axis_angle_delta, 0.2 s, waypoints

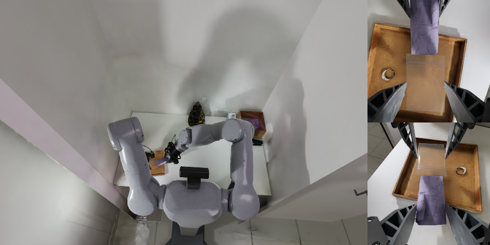R 287 165 52, -21 56 -80, 94 34 0, 37. L 249 266 43, 8 -21 -97, -94 -34 0, 54. Camera -194 25 1187, 56 3 -83, 6 -100 0

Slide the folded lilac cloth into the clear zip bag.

right position: -0.2 0.5 0.0; rotation: 0.86 -0.36 0.36 0.1; gripper: 3.4
left position: 0.0 0.0 0.0; rotation: 0.25 0.69 0.67 0.1; gripper: 4.4
